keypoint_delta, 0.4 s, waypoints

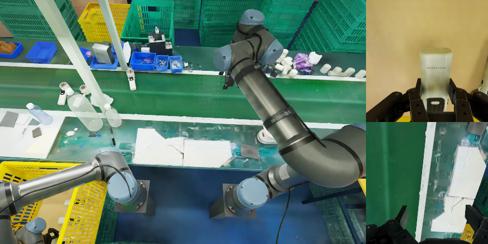R 207 641 621, -13 99 -2, 10 0 -99, 87. L -707 1314 -50, 31 95 -1, 3 0 100, 42. Camera 1023, 2 85 52, 100 -3 0

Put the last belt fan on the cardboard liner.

R500500500501500495500500504 L500510501500499461502500542
